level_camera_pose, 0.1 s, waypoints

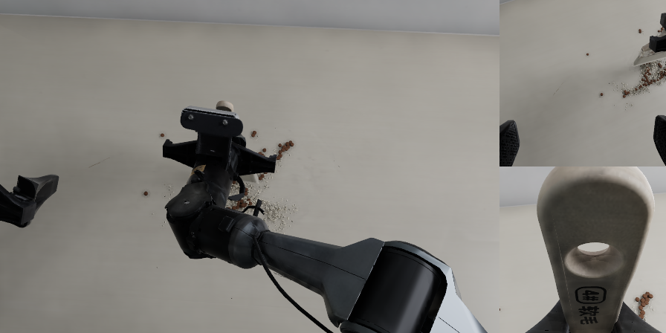R -35 673 393, 14 49 86, 99 0 -16, 19. L -285 531 259, 27 74 61, 91 0 -41, 99. Camera 835, 0 90 44, 100 0 0
R491668348514549586599500484019 L429633315527574561591500459099

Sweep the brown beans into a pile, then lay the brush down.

R497668356518548586598500479000 L429633315526574561592501460099
